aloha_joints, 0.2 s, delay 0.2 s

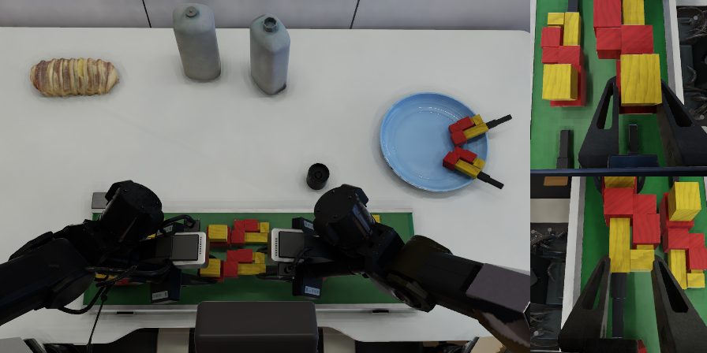R joints 50 95 -41 -9 29 -25, 151 -13 102, 2 80 -61, 100 -1 1, 31. L joints -45 87 -39 6 -33 34, 142 71 94, -1 -74 -68, -100 0 1, 28. Camera 1 2 865, 35 -2 -94, 0 -100 2
[-0.792, 1.510, -0.689, 0.110, -0.569, 0.594, 0.29, 0.869, 1.665, -0.713, -0.162, 0.511, -0.433, 0.32]

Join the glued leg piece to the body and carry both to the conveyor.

[-0.800, 1.536, -0.564, -0.074, -0.560, 0.589, 0.00, 0.879, 1.726, -0.603, -0.320, 0.502, -0.428, 0.00]
